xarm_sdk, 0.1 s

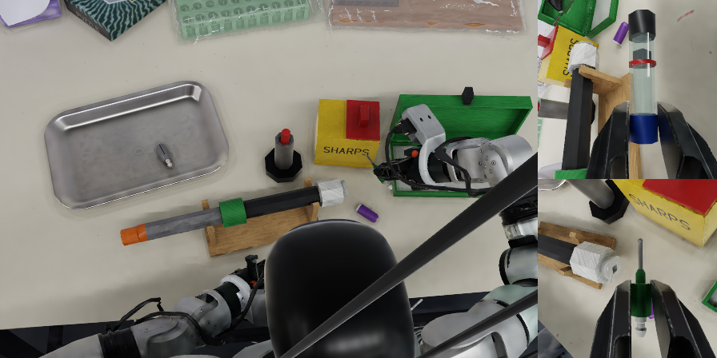R 334 -152 107, 40 58 -71, 41 -81 -42, 13. L 202 20 71, 50 -74 -45, -69 -2 -73, 18. Camera -104 74 908, 48 -5 -87, -11 -99 0
right.set_servo_cartesian([334.2, -152.3, 106.6, -149.4, -34.3, 8.8])
right.set_gripper_position(138)
left.set_servo_cartesian([202.2, 20.2, 70.8, -121.6, -31.4, -128.3])
left.set_gripper_position(187)

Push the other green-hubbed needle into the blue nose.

right.set_servo_cartesian([328.8, -121.5, 114.6, -142.3, -31.7, 9.9])
right.set_gripper_position(0)
left.set_servo_cartesian([194.8, 4.8, 71.2, -111.3, -25.8, -137.1])
left.set_gripper_position(0)
